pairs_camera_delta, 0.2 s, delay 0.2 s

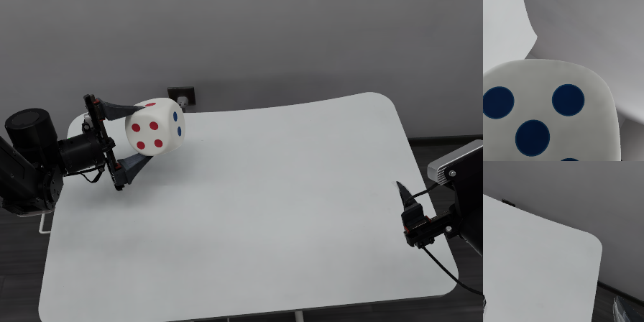R 270 21 597, -25 -55 79, 89 -45 -3, 83. L -167 -54 740, 85 -35 39, -18 -89 -41, 73. Camera 714, 0 -55 -83

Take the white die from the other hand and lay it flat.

R: position x=-63 y=-18 z=+12 rotation rx=+4.1 ry=+5.5 rz=-35.7 | L: position x=+98 y=+14 z=-17 rotation rx=-41.9 ry=+9.2 rz=-0.5 grip=-41
